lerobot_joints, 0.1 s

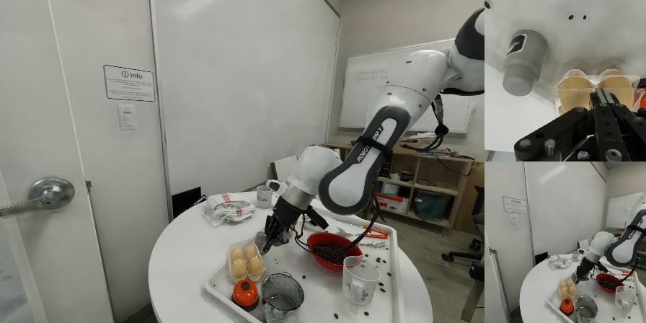R joints -14 62 25 -101 -17 178 -39, 678 183 82, 29 34 -90, -78 63 -1, 0. Camera 411 615 480, 62 -74 -25, -76 -64 2
{"j1.pos": -13.6, "j2.pos": 62.5, "j3.pos": 25.0, "j4.pos": -100.6, "j5.pos": -16.7, "j6.pos": 177.6, "j7.pos": -39.0, "grip.pos": 0}

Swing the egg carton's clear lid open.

{"j1.pos": -12.2, "j2.pos": 58.9, "j3.pos": 24.6, "j4.pos": -101.7, "j5.pos": -15.6, "j6.pos": 174.4, "j7.pos": -36.5, "grip.pos": 0}
